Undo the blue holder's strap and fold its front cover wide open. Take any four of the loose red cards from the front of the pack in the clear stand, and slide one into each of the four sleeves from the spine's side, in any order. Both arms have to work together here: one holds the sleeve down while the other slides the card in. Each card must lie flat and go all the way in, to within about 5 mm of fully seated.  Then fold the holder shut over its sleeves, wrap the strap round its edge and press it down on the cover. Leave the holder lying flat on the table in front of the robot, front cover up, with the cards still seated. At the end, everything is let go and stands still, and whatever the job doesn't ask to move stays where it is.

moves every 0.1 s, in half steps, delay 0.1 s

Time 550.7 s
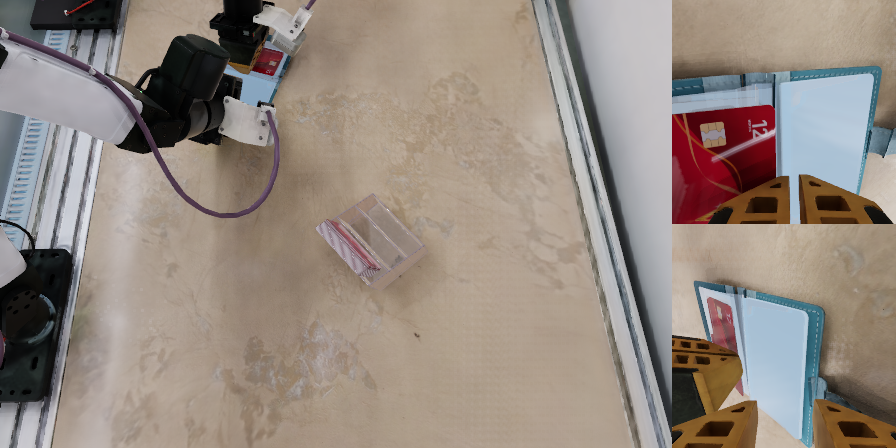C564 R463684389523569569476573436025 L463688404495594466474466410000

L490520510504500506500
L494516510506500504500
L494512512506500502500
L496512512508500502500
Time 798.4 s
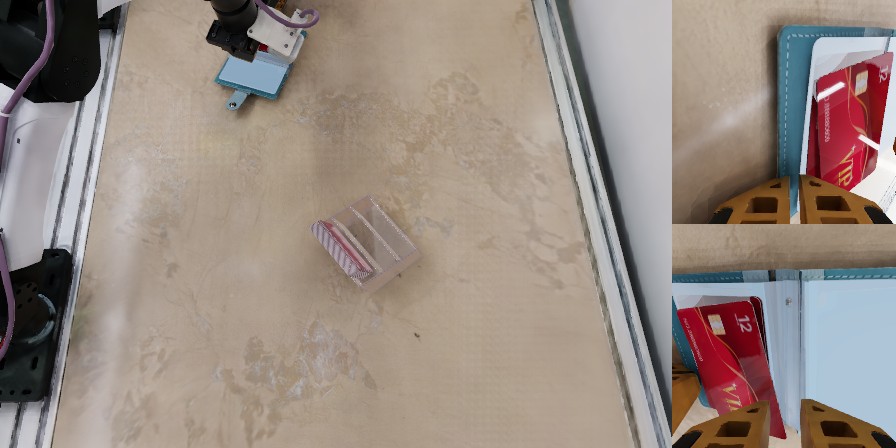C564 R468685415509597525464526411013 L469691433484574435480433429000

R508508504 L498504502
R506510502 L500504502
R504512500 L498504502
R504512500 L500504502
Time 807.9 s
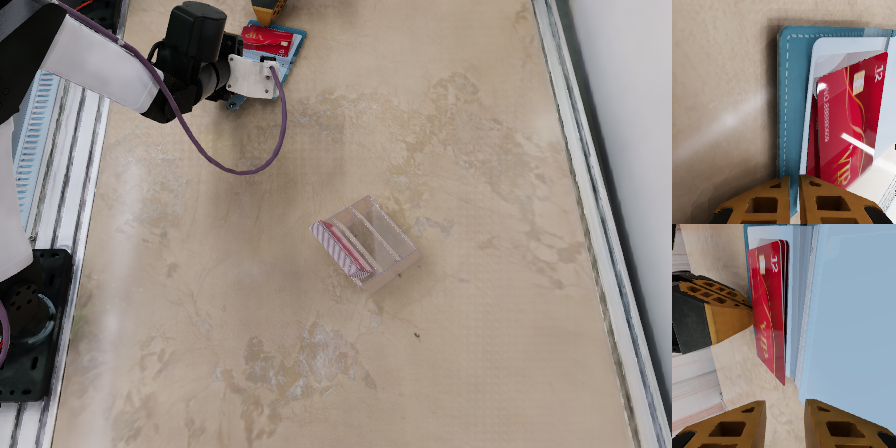C564 R462683413521556580484583446017 L469691433484574434480433429000

R500482506506498496500 L498504502
R500482506506498496500 L498504502
R500482506506498498500 L500504502
R500482506506498498500 L498504502
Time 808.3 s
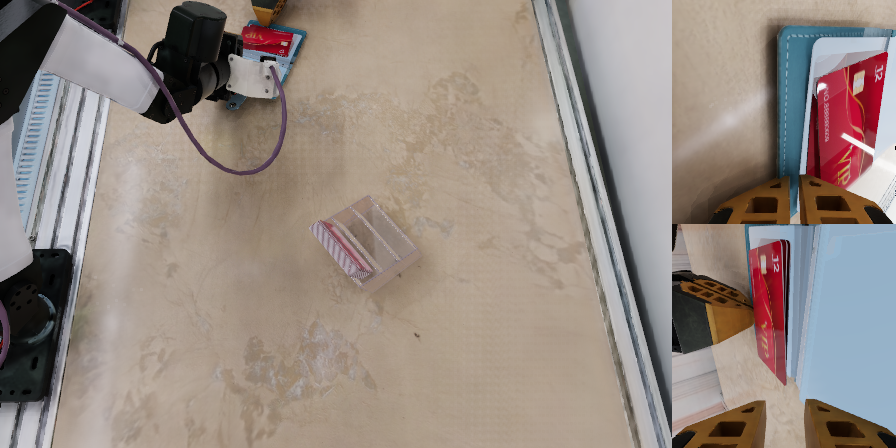C564 R462683413520556580484583446017 L469691433484574434480432429000

R500482506506498498500 L498504502
R500484506506498496500 L498504502
R498484506506496496500 L498504502
R498484506 L498504502
R498486504 L498504502
R498488504 L498504502
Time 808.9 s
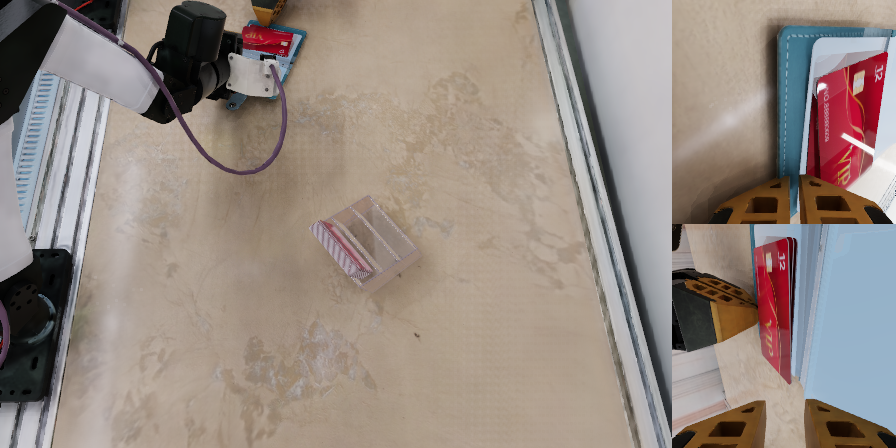C564 R462682413520555581484583447017 L469691433484574434480432429000

R500488504 L500504502
R500488504 L498504502
R500488504 L498504502
R498488504 L498504502
R498488504 L498504502
R502492506 L500504502
R502498510 L498504502
R504502512 L500504502
R504508516 L498504502
R506514516 L498504502
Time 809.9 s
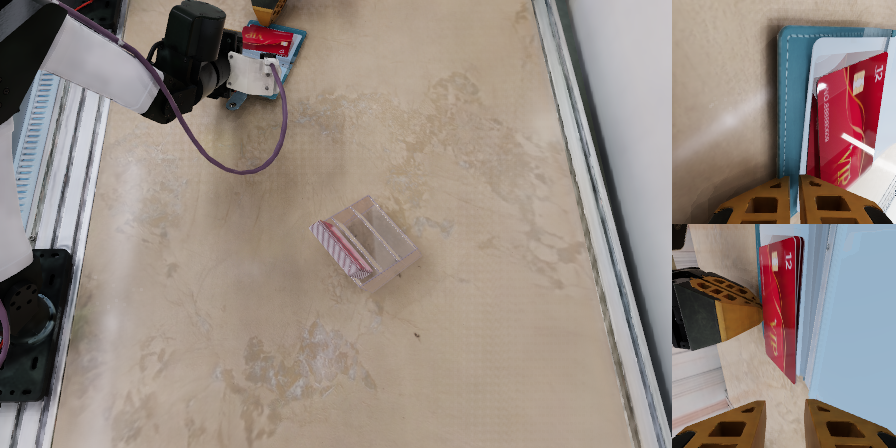C564 R462682414520554582485584448017 L469691433484574434480432429000

R506514516 L498504502
R508506518 L498504502
R506506516 L498504502
R504508514 L498504502
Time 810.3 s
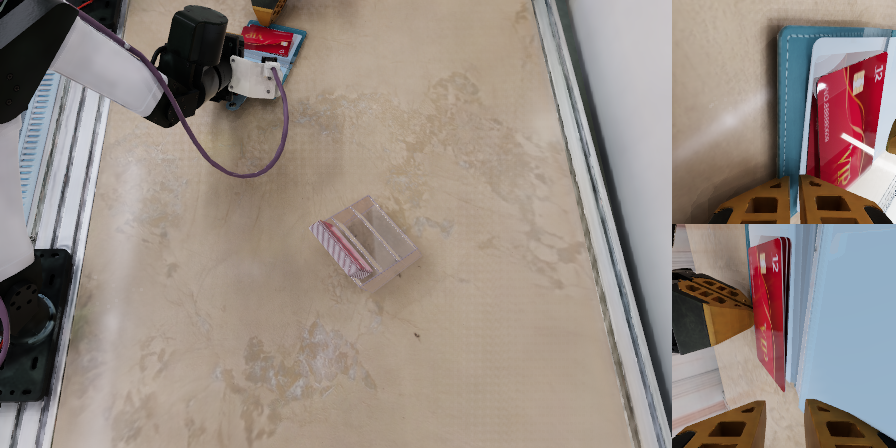C564 R462684414520554582485584448017 L469691433484574434480432429000

R504508512 L498504502
R502508510 L498504502
R502508508 L498504502
R502508508 L500504502
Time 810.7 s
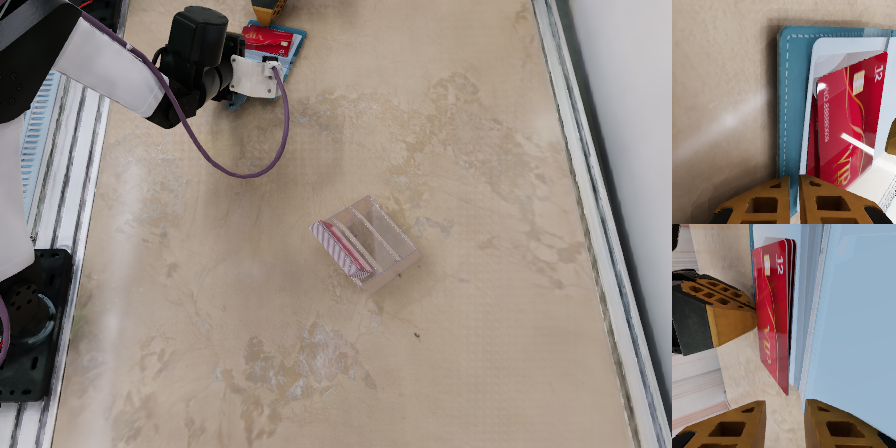C564 R462684415520553583486585449017 L469691433484574434480432429000

R502508508 L498504502
R502508508 L500504502
R502508508 L498504502
R500508508 L500504502
R498508504 L498504502
R498508502 L498504502
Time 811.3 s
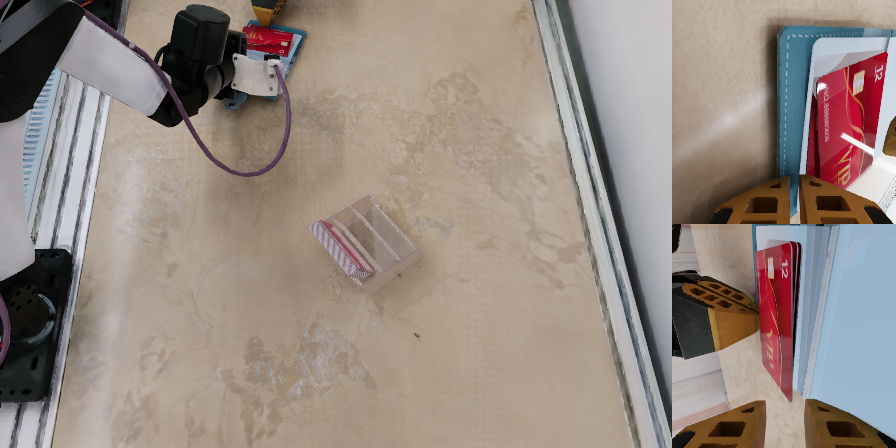C564 R463684416521552583486585450017 L469691433484574434480432429000

R496508500 L498504502
R496508500 L498504502
R496508500 L498504502
R496508500 L498504502
R496506500 L498504502
R496508500 L498504502
R496508498 L500504502
R496506498 L498504502
R496506498 L498504502
R496506498 L500504502
R496506498 L498504502
R496506498 L498504502
R496506498 L500504502
R496506498 L498504502
R498506498 L498504502
R498506498 L498504502
R498506498 L498504502
R500504500494500504500 L498504502
R502502502490500504500 L498504502
R504504502484500506500 L498504502
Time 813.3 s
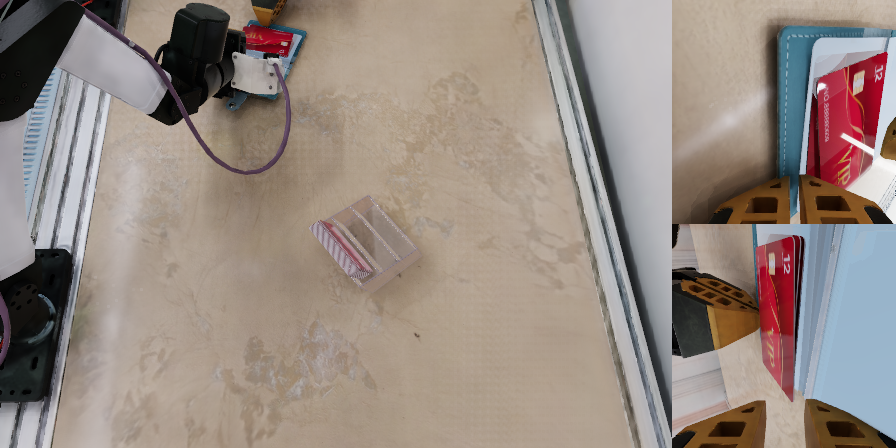C564 R462684416520553582486585449017 L469691433484574434480432429000

R504504502482498506500 L500504502
R504504498482498506500 L498504502
R504502496482498504500 L498504502
R504502494482498504500 L498504502
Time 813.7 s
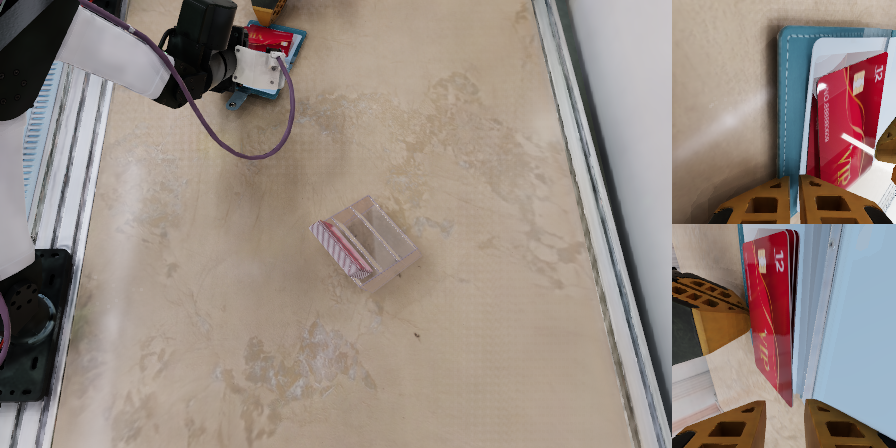C564 R462685417517560578483580442017 L469691433484574434480432429000

R504500492480496504500 L498504502
R504500492486498502500 L498504502
R504500492490498500500 L498504502
R504498494 L498504502
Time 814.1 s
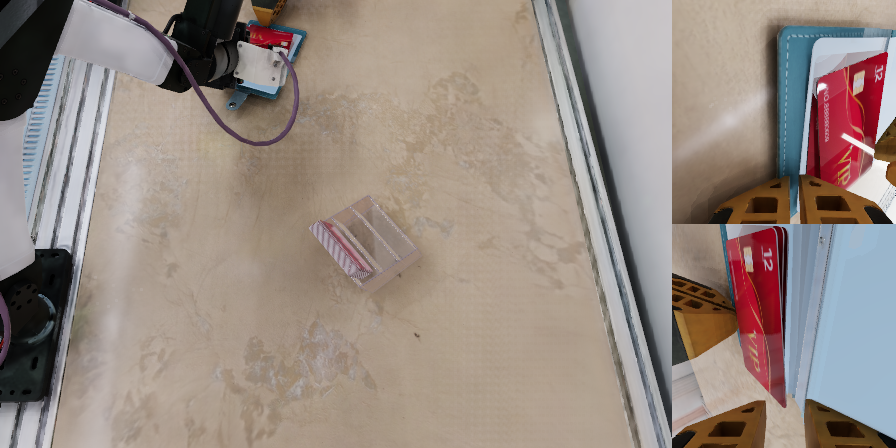C564 R462686417513567573481574436017 L469691433484574434480432429000

R504496494 L498504502
R506496496 L498504502
R506496496 L498504502
R506496496 L498504502
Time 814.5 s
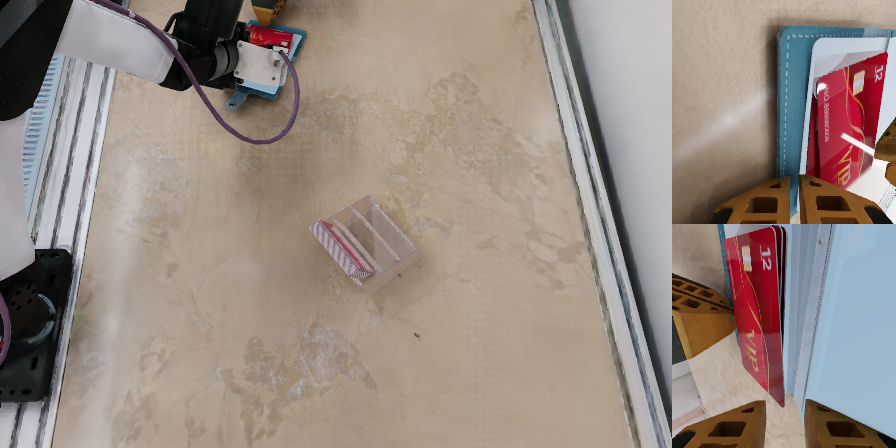C564 R462686417513567573481574435017 L469691433484574434480432429000

R506496496 L498504502
R506496496 L500504502
R506496496 L498504502
R506496496 L498504502
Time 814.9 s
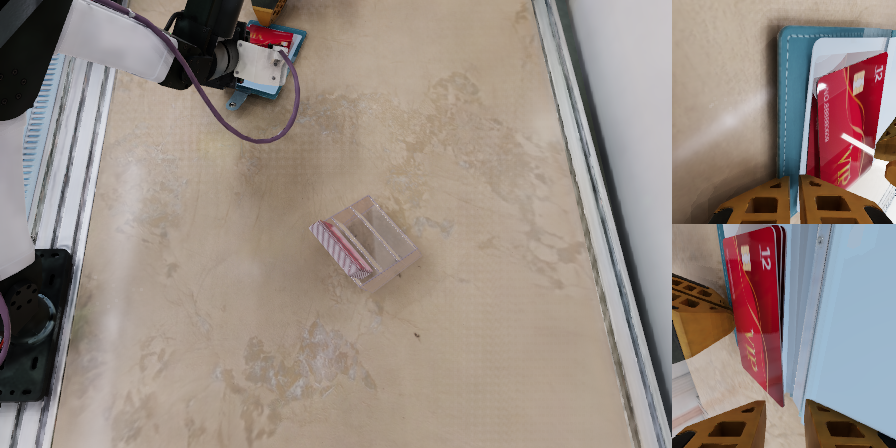C564 R462686417513568572482573435017 L469691433484574434480432429000

R506496496 L498504502
R506496496 L498504502
R504496496 L498504502
R502496498 L498504502
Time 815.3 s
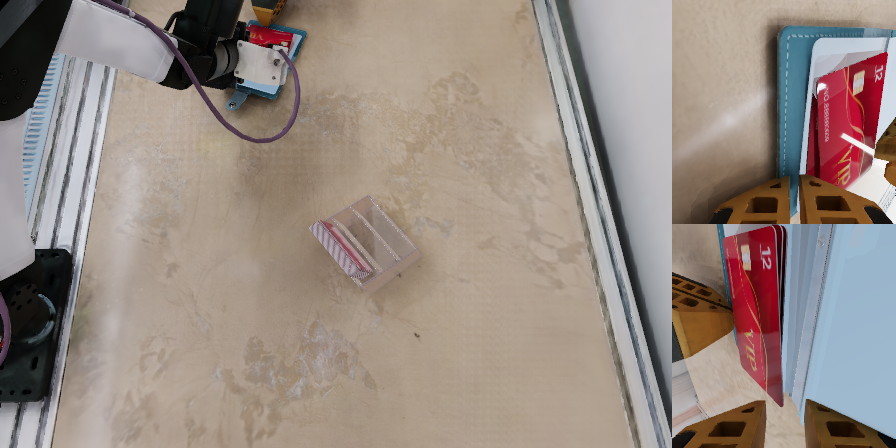C564 R462686417513568572483573434017 L469691433484574434480432429000

R502496498 L498504502
R502496498 L498504502
R504496498 L498504502
R504496498 L498504502
R502496498 L500504502
R502496498 L498504502
R502496498 L498504502
R502496498 L498504502
R502496498 L500504502
R502496498 L498504502
R502496498 L498504502
R502496500 L498504502
L500504502
L498504502
R502496504 L498504502
R504496508 L500504502
R506494512502500498500 L498504502
R510494514 L498504502
R512496518506500496500 L498504502
R512496522506500496500 L498504502
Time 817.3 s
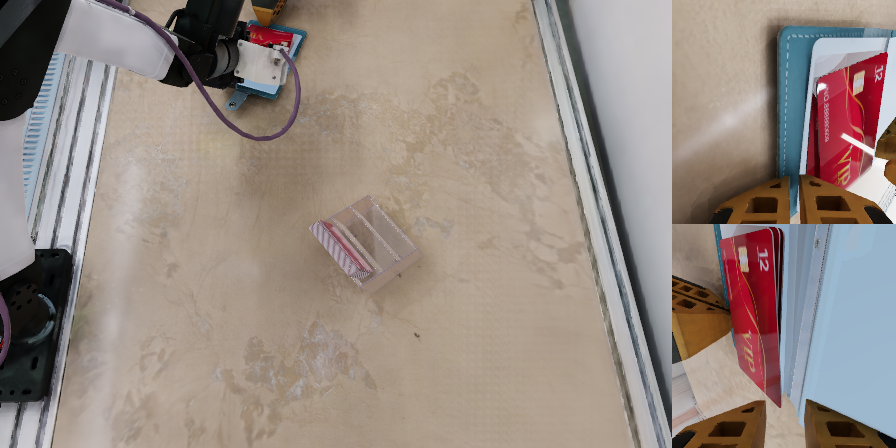C564 R462686417513569571482572433017 L469691433484574434481432429000

R512498522506500496500 L498504502
R510500520506500498500 L498504502
R508504516 L498504502
R506504514 L498504502
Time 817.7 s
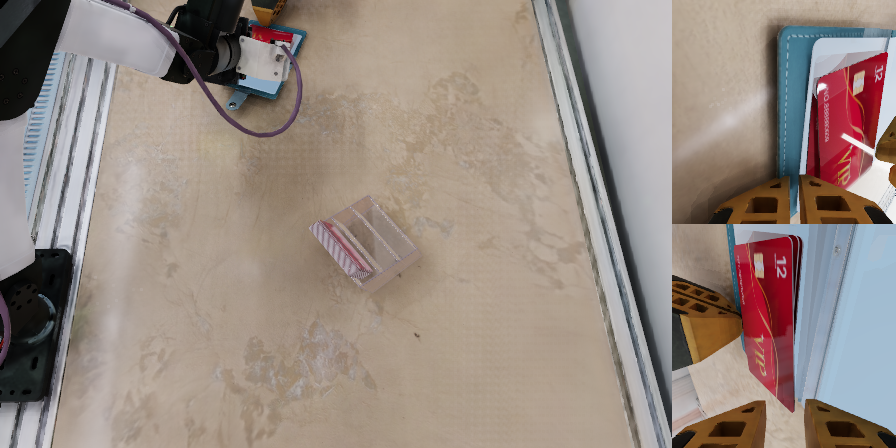C564 R463685418514568572482573434017 L469691433484574434481432429000

R506504514 L498504502
R506504514 L498504502
R506504514 L498504502
R506504514 L498504502
R506504514 L498504502
R506500512 L498504502
R504494512506500498500 L498504504
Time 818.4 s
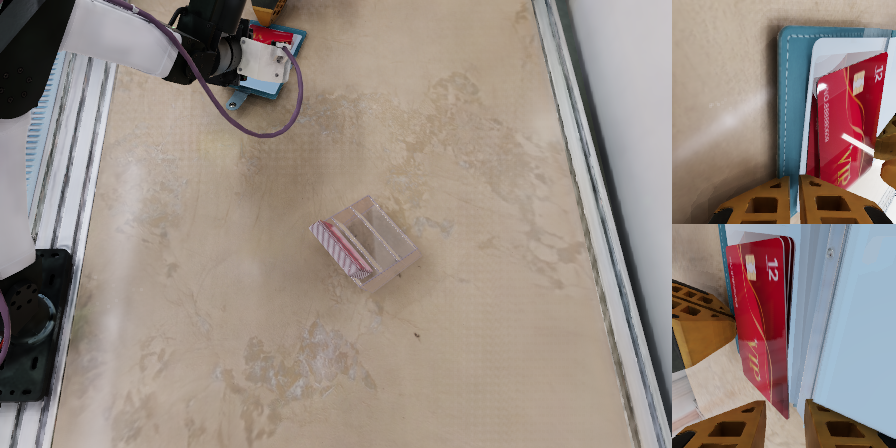C564 R463686418513569571482572433017 L469691433484574434481432429000

R504494508 L498504504
R502496508 L498504502
R502496508 L498504502
R502496508 L498504504
R502496508 L498504502
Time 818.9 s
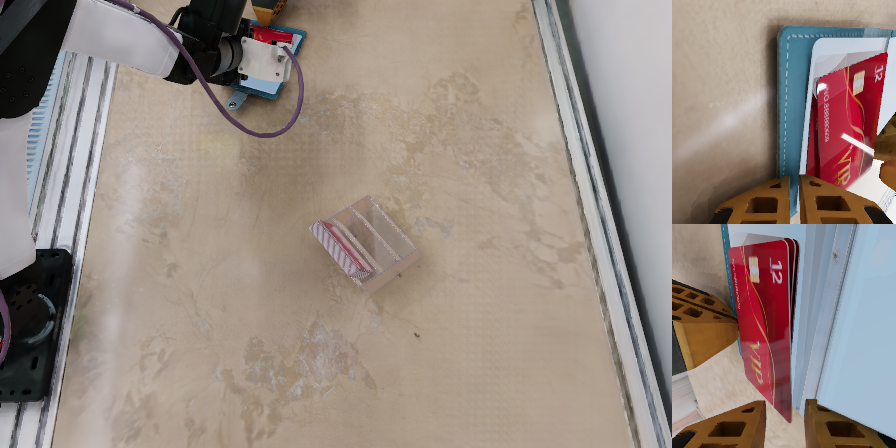C564 R464686419513568572482573434017 L469691433484574434481432429000

R502496508 L498504502
R502496506 L498504502
R500496504 L498504502
R500496502 L498504504
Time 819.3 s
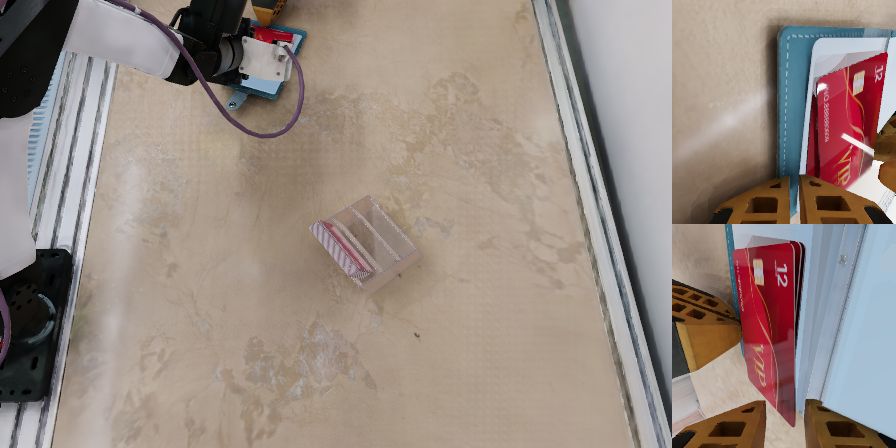C564 R464686419514568572483574435017 L469691433484574434481432429000

R500496502 L498504502
R500496502 L498504502
R500496502 L498504502
R498496502 L498504502
R500496502 L498504502
R500496502 L498504502
L498504504
R500494502504500498500 L498504502
R500490504508500498500 L498504502
R500488504510500496500 L498504502
R498488502510502496500 L498504504
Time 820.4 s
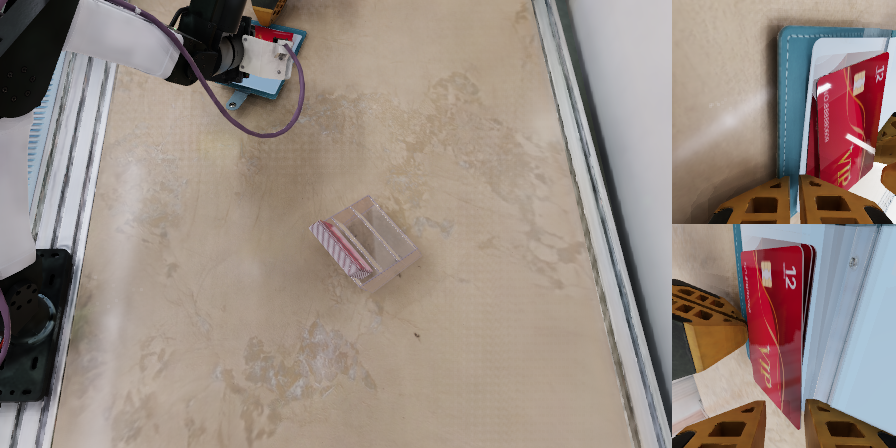C564 R464686420515566573484575436017 L469691433484574434481432429000

R498488502514502496500 L498504502
R496488502518502494500 L498504502
R496484502522502494500 L500504502
R496480502524504492500 L498504504
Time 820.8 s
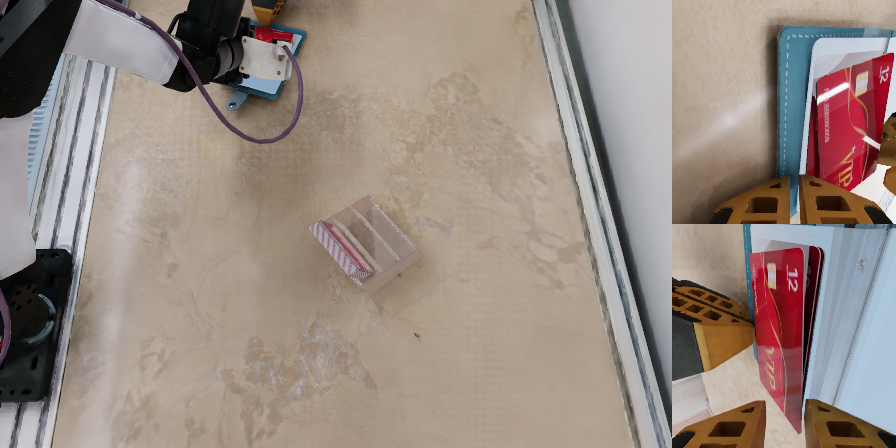C564 R464685420516562576485578440017 L469691433484574434481432429000

R498482502518502494500 L498504504
R498482502514502496500 L498504502
R498484502510500498500 L498504502
R498484502508500498500 L498504502
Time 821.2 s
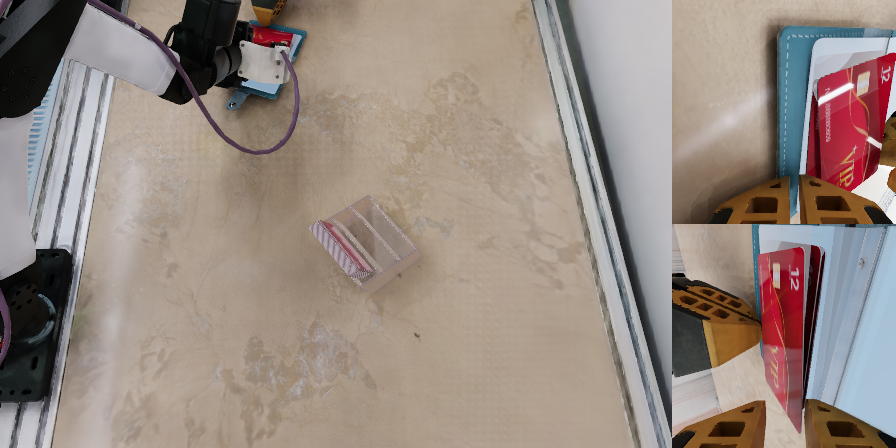C564 R464685420518558579485581444017 L469691433484574434481432429000

R498486502508500498500 L498504502
R498486502508500498500 L498504504
R498486502508500498500 L498504504
R498486502508500498500 L498504502
R498486502508500498500 L498504502
R498486504506500498500 L498504504
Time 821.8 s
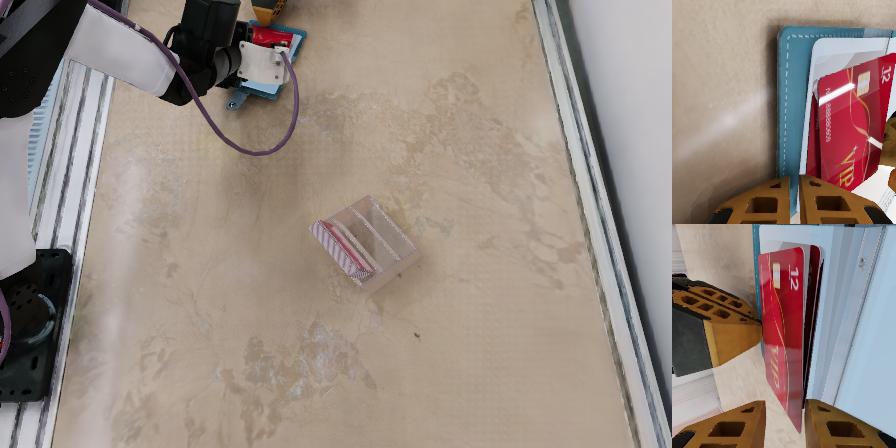C564 R464685420519557580485582445017 L469691433484574434481432429000

R498486504 L498504502
R498486504 L498504502
R498486504 L498504504
R498488504 L498504504
R498488504 L498504502
R498488504 L498504502
R498486504 L498504504
R498486504 L498504504
R498488504 L498504502
R498488504 L498504502
R498488504 L498504504
R498488504 L498504504
R498488504 L498504504
R498488504 L498504502
R498488502 L498504502
R498488502 L498504504
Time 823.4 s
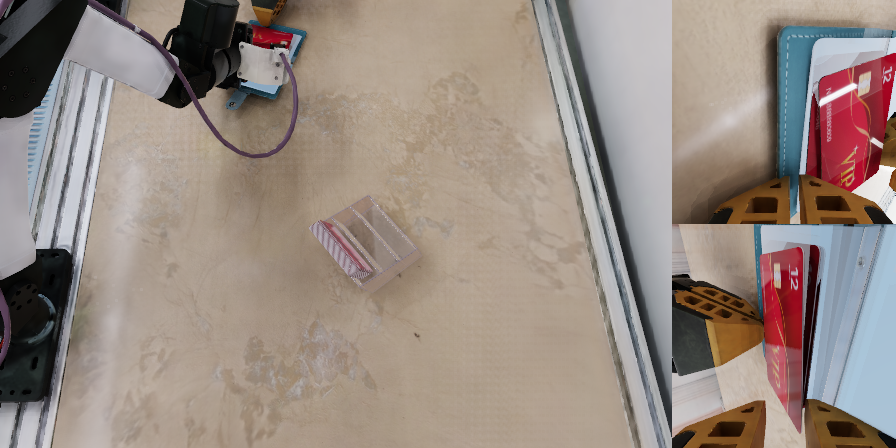C564 R464685420519556580485583446017 L469691433484574434481432429000

R500488502 L498504504
R500486504508500496500 L498504504
R500486504514500494500 L498504502
R500482504518502492500 L498504502
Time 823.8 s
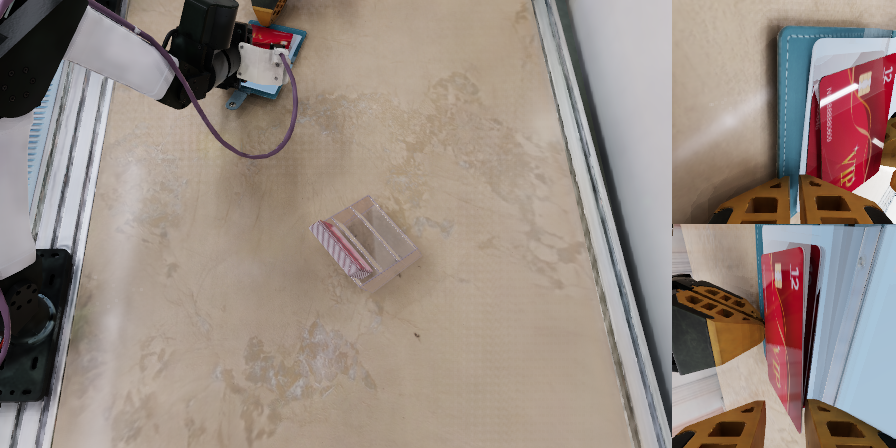C564 R464684420519555581485583447017 L469691433484574434481432429000

R500480506520502492500 L498504502
R500480506520502492500 L498504504
R502478506522502492500 L498504504
R502482508516502494500 L498506504
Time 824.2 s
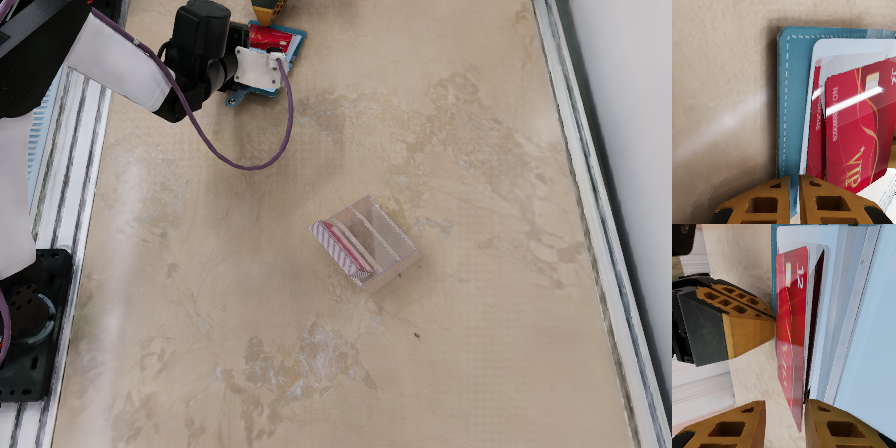C564 R464683419522548585487588454017 L469691432484573434481432429000

R502486510512500494500 L498506504
R504488512510500496500 L498506504
R504488512508500496500 L498506504
R504488512508500496500 L498506504
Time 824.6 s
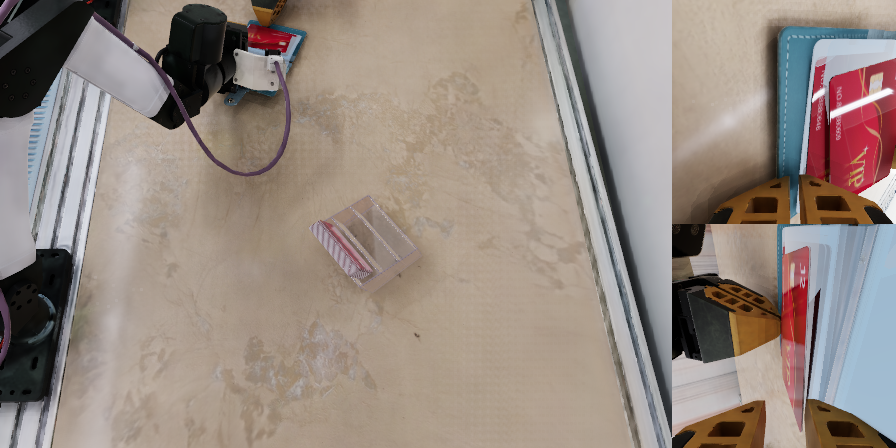C564 R464682419523546586487589456017 L469691432484573434481432429000

R504488512508500496500 L500506504
R504488512508500496500 L498506504
R504490512508500496500 L498506504
R504490512508498494500 L498506504
R504488512508498494500 L498506504
R504488512508498494500 L498506504
R504488512506500496500 L498506504
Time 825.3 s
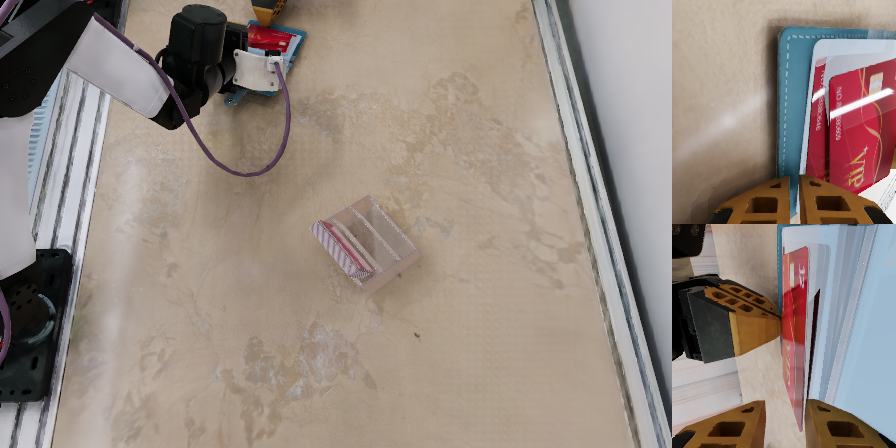C564 R464682419523545586487589457017 L469691432484573434481432429000

R504490510506500496500 L498506504
R504488512506500496500 L498506504
R504488512506498494500 L498506504
R504488512506498494500 L498506504
R504488512506498494500 L498506504
R504488512506500496500 L498506504
R504488512506500496500 L498506504
R504488512506500496500 L498506504
R504490512506500496500 L498506504
R504490510506498496500 L498506504
R504488510506498496500 L498506504
R504488510506500496500 L498506504
R504488510506500496500 L498506504
R504488510506500496500 L498506504
R504488510506498496500 L498506504
R502494508504498496500 L498506504
R500498504502500498500 L498506504
R500500502 L498506504
R498504500500498500495 L498506504
R496508498498500502495 L498506504
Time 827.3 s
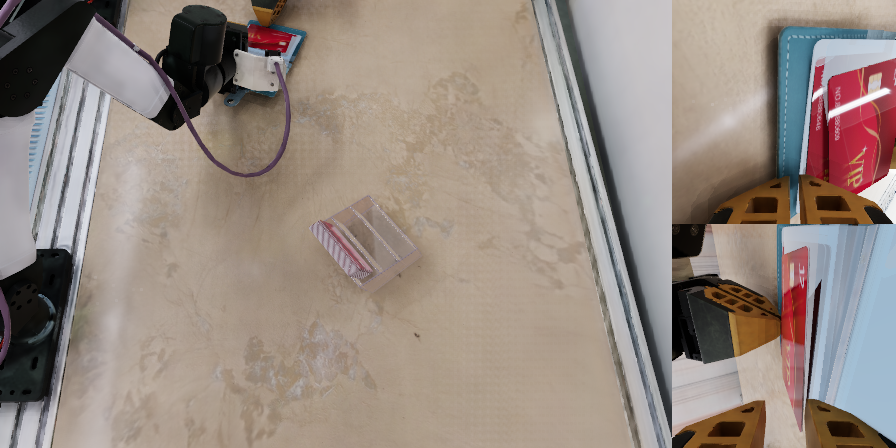C564 R464683419523545586487589457016 L469691432484573434481432429000

R496508498498498500492 L498506504
R496506500498498500495 L498506504
L498506504
R498498502 L498506504
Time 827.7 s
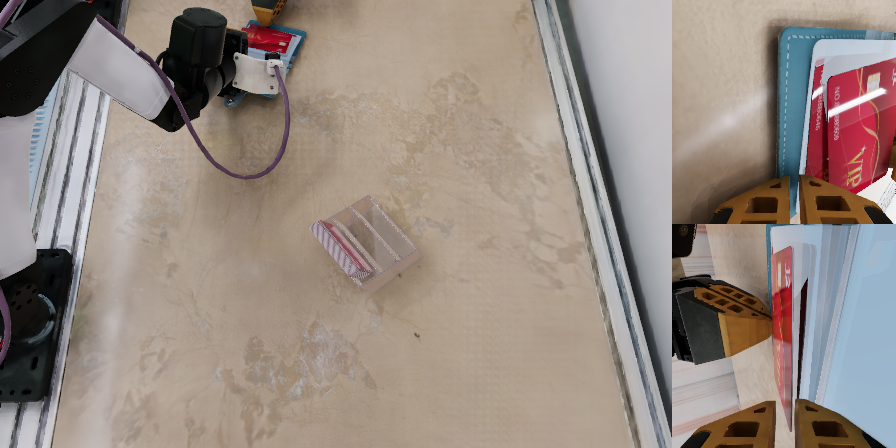C564 R464684418523546586486589456007 L469691432484573434481432429000

L498506504
L498506504
R498498502500498500494 L498506504
R498498502500500500494 L498506504
R500490506 L498506504
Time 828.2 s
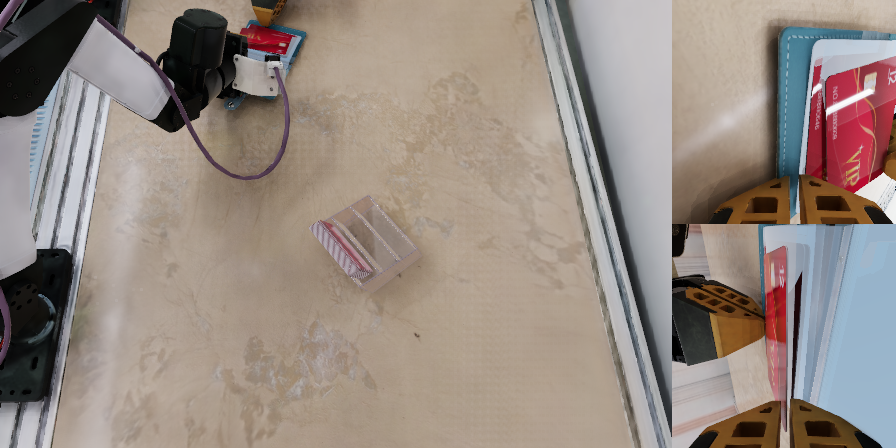C564 R463685418523548585486588455002 L469690432484573434481432429000

R500488506 L498506504
R500488506 L498506506
R500490506 L498506504
R500488506 L498506504
R500488506 L498506504
R500488506 L498506504
R500488506 L498506504
R500488506 L498506504
R500490506 L498506504
R500490506 L498506504
R500490506 L498506504
R502490504 L498506504
R502488504 L498506504
R502490504 L498506504
R500490504 L498506504
R502490504 L498506504
R500490504 L498506504
R500490504 L498506504
R502490504 L498506504
R502490504 L498506504
R502490504 L498506504
R502490504 L498506504
R502490504 L498506504
R500490504 L498506504
R502490504 L498506504
R502490504 L498506504
R500490504 L498506504
R500490504 L498506504
R502490504 L498506504
R502490504 L498506504
R500494502502498500500 L498506504
R498498498500498500500 L498506504
R496500496498498502500 L498506504
R496504492496498502500 L498506504
R496504492 L498506504
R496504492 L498506504
R496504492 L498506504
R496504492 L498506504
R496504494 L498506504
R496504494 L498506504
R496504494 L498506504
R496504494 L498506504
R496504494 L498506504
R496504494 L498506504
R496504494 L498506504
R496504494 L498506504
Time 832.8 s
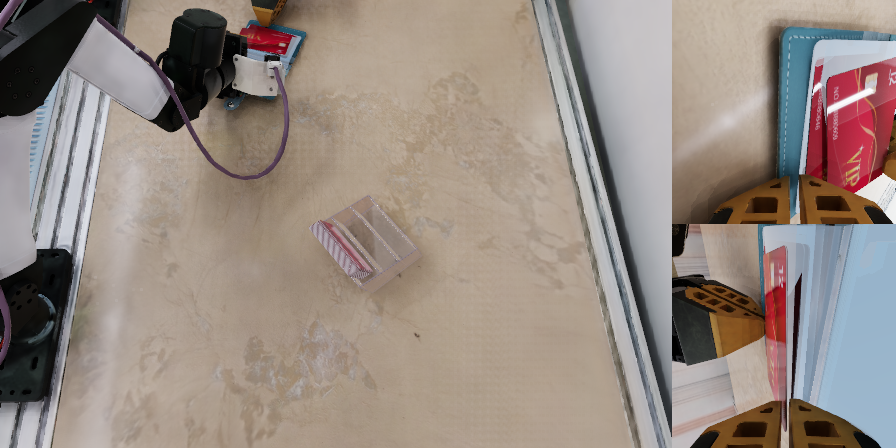C564 R463685418523548585486588454001 L469691432484573434481432429000

R496504494 L498504504
R496504496 L498504504
R496506496 L498504504
R496506496 L498504504
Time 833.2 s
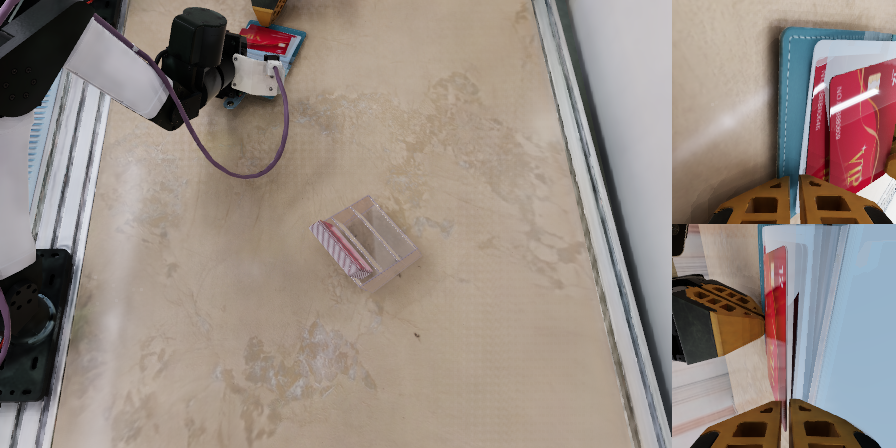C564 R463685418523549584486587454001 L469691432484573434481432429000

R496506496 L498504504
R496506496 L498504504
R496506496 L498504504
R496506496 L498504504
R496506496 L498504504
R496506496 L498504504
R498506498 L498504504
R498506498 L498504504
R498506498 L498504504
R498506498 L498504504
R498506498 L498504504
R498506498 L498488502
R498506498 L500474500
R498506498 L498460494502502502500
R498506498 L496448490
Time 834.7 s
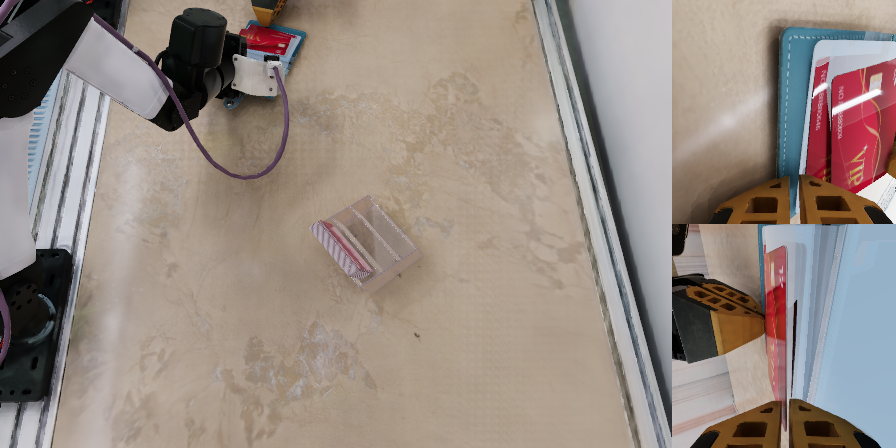C564 R463685417522548585486587454001 L469691432484573434481432429000

R498506500 L494452480500502500500
R500506500 L497456472
R502506498 L497460468496498498500
R504506498 L495470472
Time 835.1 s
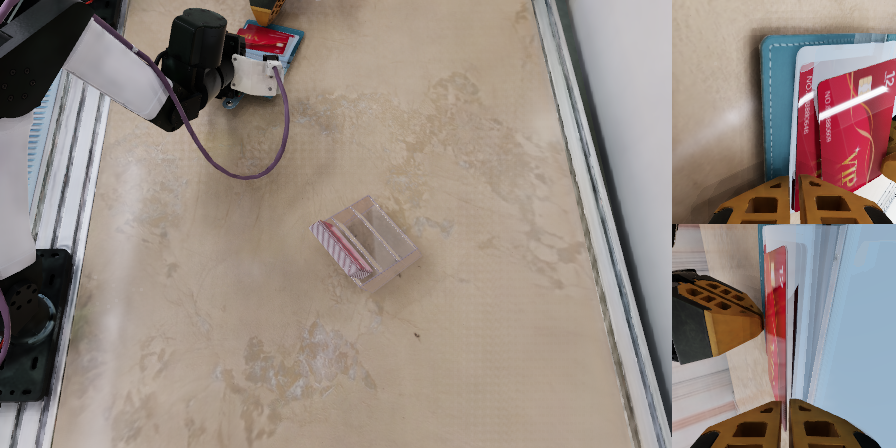C564 R462685417521548585486588454001 L469689431483576437479435427000

R504506500 L494478474492498500500
R504506500 L494482476490498502500
R504506500 L494486476490500502500
R504506500 L494486476490500502500
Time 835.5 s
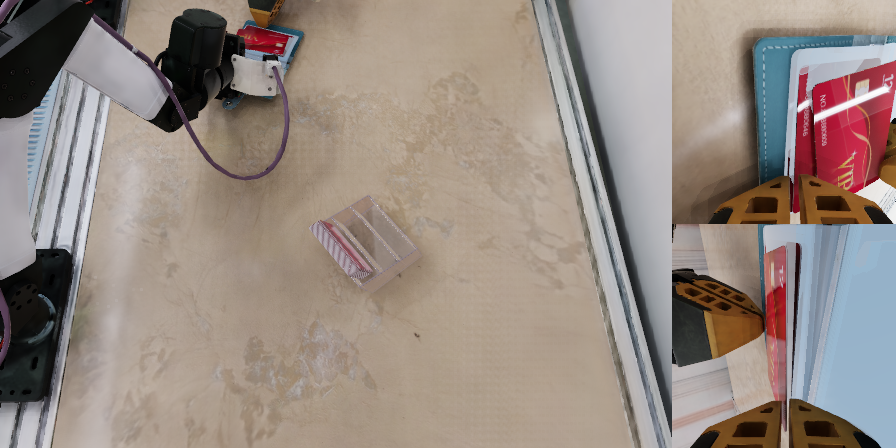C564 R462685417521548585487587453001 L468689431484577438480436426000

R504506500 L494484476490500502500
R506504500 L494482480492502500500
R504504500 L496480482492502500500
R504504500 L496480482492502500500
R506504500 L496480482492502500500
R504504500 L496480482492502500500
R504504500 L496480482492502500500
R504504500 L496480482492502500500
R506504500 L496480482492502500500
R504504500 L496480482492502500500
R504504500 L496480482492502500500
R504504500 L496480482492502500500
R506504500 L496480482492502500500
R504504500 L496480482492502500500
R504504500 L496480484492502500500
R504504500 L496480484492502500500
R504504500 L496480484492502500500
R504504500 L496480484492502500500
R504504500 L496480484492502500500
R504504500 L496480484492502500500
R504504500 L496480484492502500500
R502504500 L496480484492502500500
R502504500 L496482484492502500500
R504504500 L496482484492502500500
R504504500 L496482484492502500500
R502504502 L496482484492500500500
R502504500 L496482484492500500500
R504504500 L496482486492500500500
R504504500 L496482486492500500500
R502504502 L496482486492500500500
R502504502 L498470492494502500500
R502504500 L500460500
R504504500 L498452494
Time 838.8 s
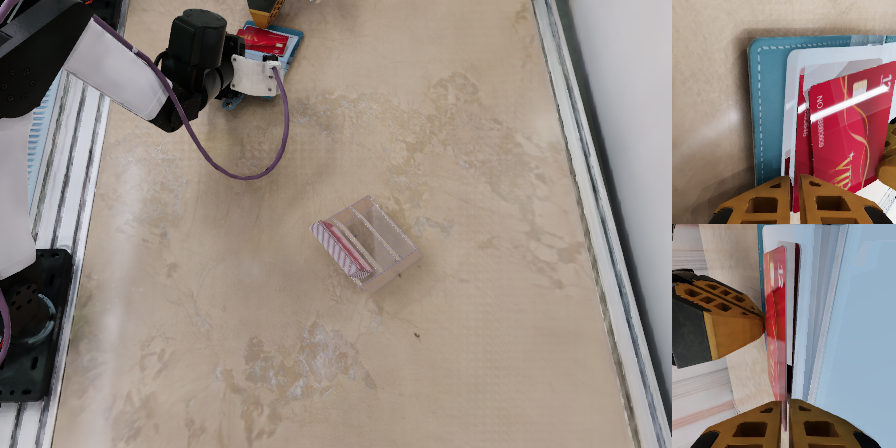C564 R462685417521548585486587453001 L468689430483577438480436426000

R504504500 L496444486494500502500
R502504500 L500454484494498500500
R502504500 L508468486494496496500
R504504500 L510482490494494496500
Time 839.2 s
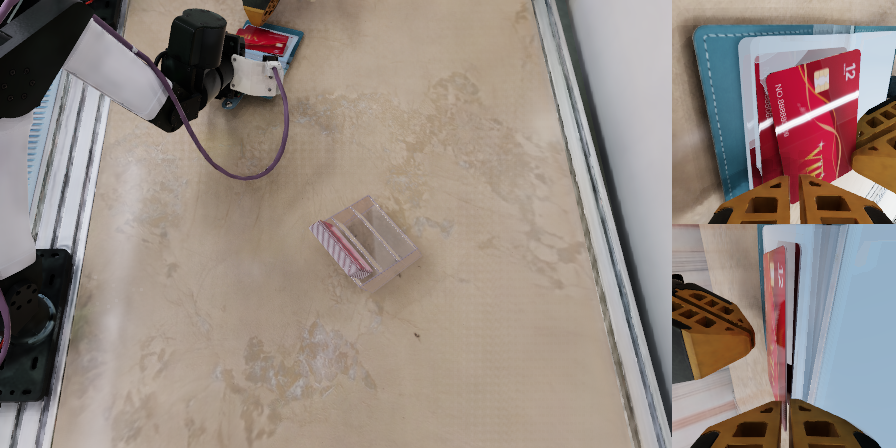C564 R462685417521548585485588454001 L467686427481575437479434428000

R502504500 L510486496496494496500
R502504500 L512488500498494496500
R504504500 L512488504500496496500
R502504500 L512490508
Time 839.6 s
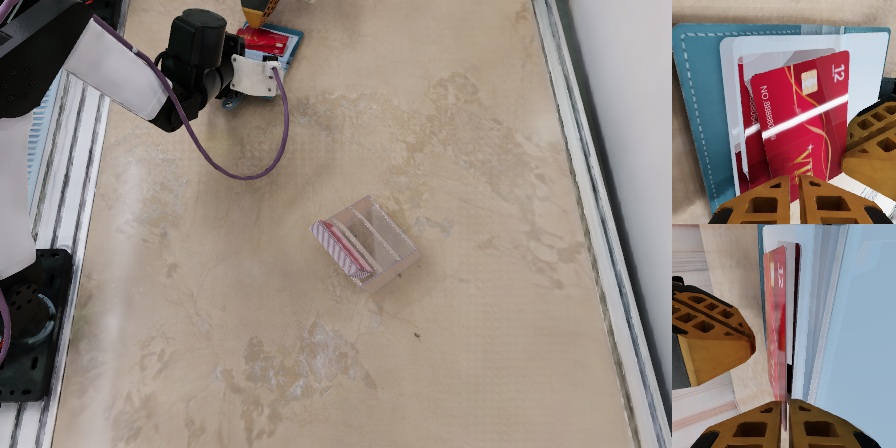C564 R462685417521548585485588454001 L466685426481574436481433429000

R502504500 L512490508
R502504500 L512490508
R502506500 L512490508
R504506500 L512490508
R504504500 L512490506
R502504500 L510490504
R502504500 L510492504
R504504500 L510494504
